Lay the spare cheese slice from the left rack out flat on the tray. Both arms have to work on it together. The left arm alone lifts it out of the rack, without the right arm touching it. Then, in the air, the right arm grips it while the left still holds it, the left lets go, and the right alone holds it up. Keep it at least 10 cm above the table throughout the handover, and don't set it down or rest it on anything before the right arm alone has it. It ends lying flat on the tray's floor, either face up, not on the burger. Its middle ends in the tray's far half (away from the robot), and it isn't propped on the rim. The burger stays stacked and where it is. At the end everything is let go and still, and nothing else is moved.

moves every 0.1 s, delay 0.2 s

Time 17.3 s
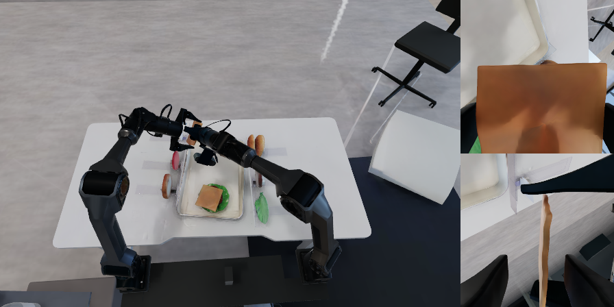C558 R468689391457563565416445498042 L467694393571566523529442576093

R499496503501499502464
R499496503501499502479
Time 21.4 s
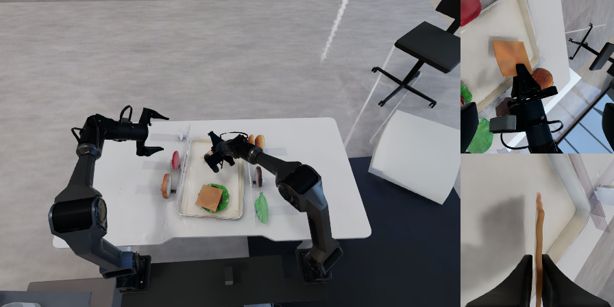C558 R482721391462581544443442558005 L442677382565565540522434572098

R501512498
R502509498
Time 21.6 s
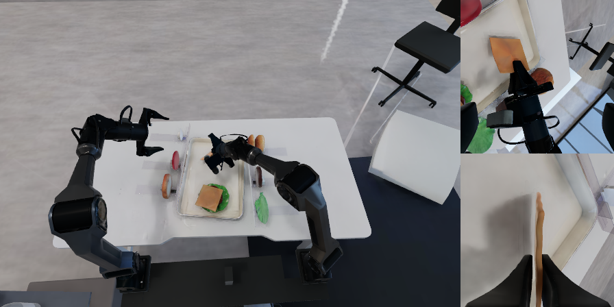C558 R482724391462582544443442559005 L442677382565565540522434572098

R502508498
R502507497
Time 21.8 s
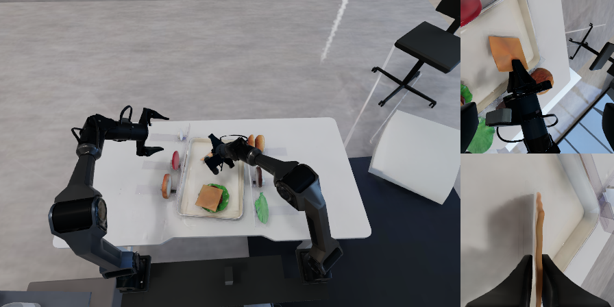C558 R481724391462581544444442559005 L442677382565565540522434572098

R502507497
R502507497
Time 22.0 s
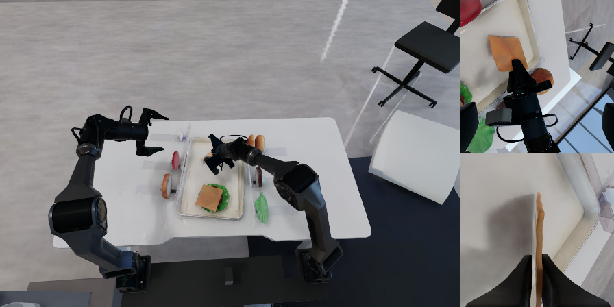C558 R481725391462581544444442559005 L442677382565565540522434572098

R502506498
R501504499
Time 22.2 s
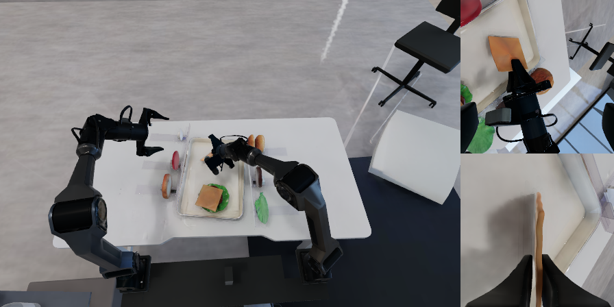C558 R482725391462582544444442559005 L442677382565565540522434572098

R500502500
hold
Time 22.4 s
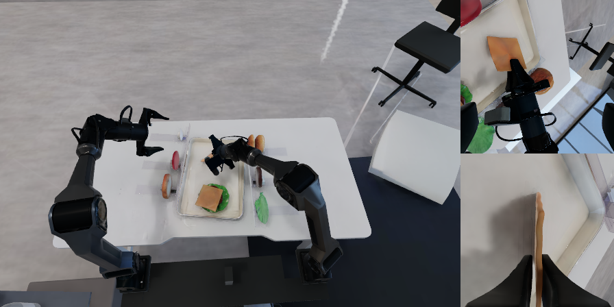C558 R482726391462582543444443560005 L442677382565565540522434572098

hold
hold
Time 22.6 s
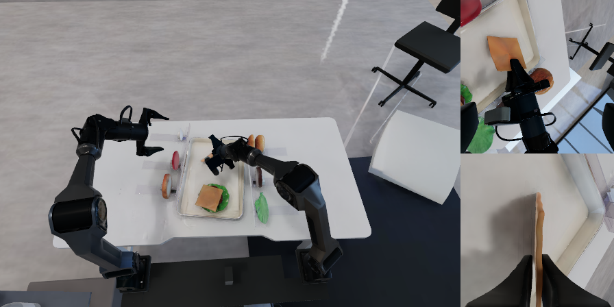C558 R482726391462582543444442560005 L442677382565565540522434572098

R501501500500500500521
R500500500500500500521
R501500499500500500540
R500498499500500500527
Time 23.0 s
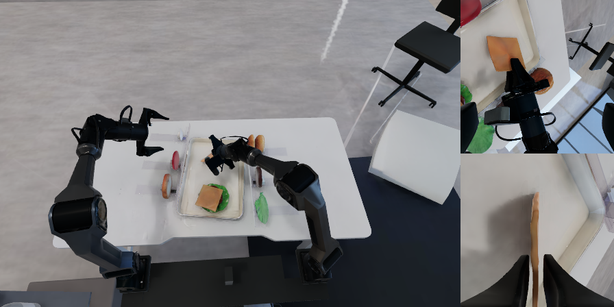C558 R482726391462582543444443560017 L442677382565565540522434572098

R502498498500500500535
R502499497500500500523
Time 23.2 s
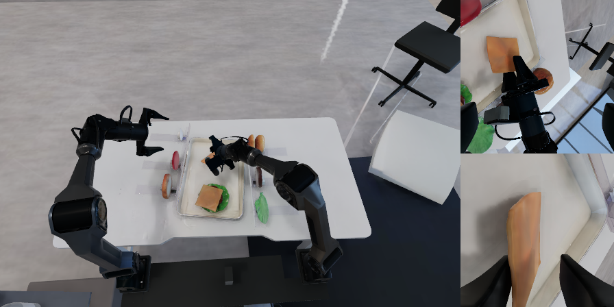C558 R482727391462582543444443560043 L442677382565565540522434572098

R505500494501500500528
R506498493501500501517
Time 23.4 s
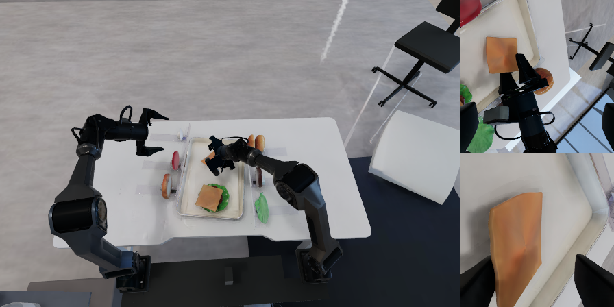C558 R482727390463583542444444560065 L442677382565565540522434572098

R508493490502500501508
R510488489
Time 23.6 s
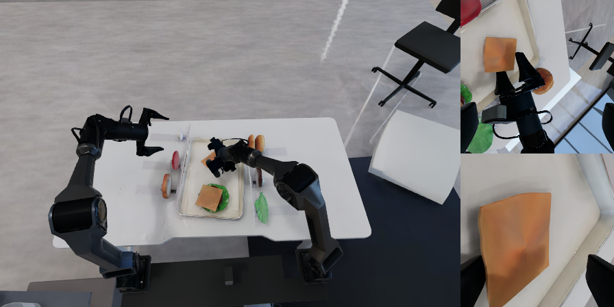C558 R484729389463583541443445561083 L442677382565565540522434572098

R511478488502500502500
R511472487
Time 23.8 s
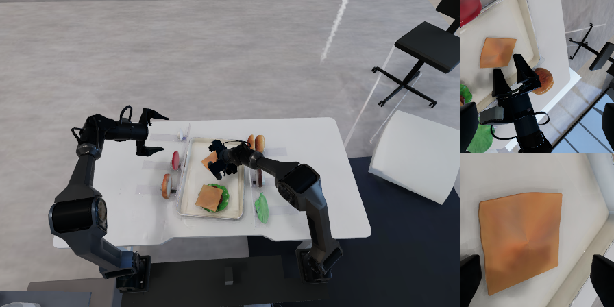C558 R485730387463583541443445561087 L442677382565565540522434572098

R511458487
R512448486
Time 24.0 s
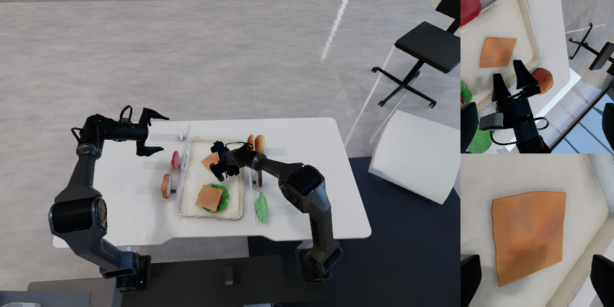C558 R487728385463583542444444561087 L442677382565565540522434572098

R512443486
R512442485
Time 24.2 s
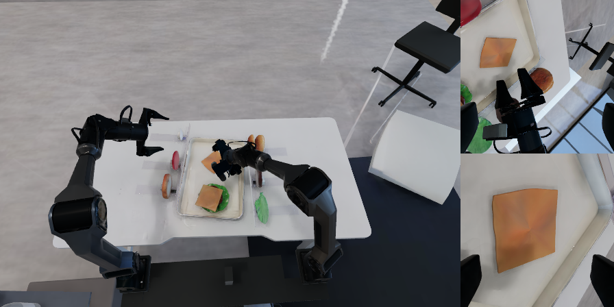C558 R489721383462582543444443560087 L442677382565565540522434572098

R509451489
R507458492
